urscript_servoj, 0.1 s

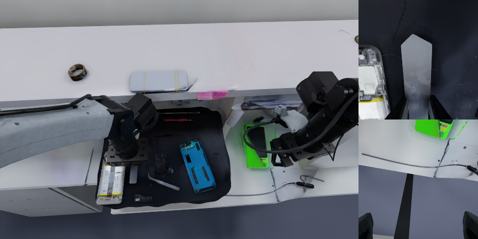R joints -1 84 58 -65 0 -13, 237 -315 102, -1 0 -100, 21 -98 0, 82. L joints -36 112 71 -48 0 -36, 279 106 20, 1 -1 -100, -1 -100 1, 20. Camera 55 -1 570, 56 -6 -83, -6 -100 3
servoj([-0.0160, 1.4705, 1.0191, -1.1338, 0.0022, -0.2232]) # right
rq_move(42) # right
servoj([-0.6295, 1.9555, 1.2404, -0.8434, 0.0019, -0.6247]) # left
rq_move(203) # left

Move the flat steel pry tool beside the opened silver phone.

rq_move(44) # right
servoj([-0.6261, 1.9702, 1.2274, -0.8357, 0.0048, -0.6134]) # left
rq_move(210) # left
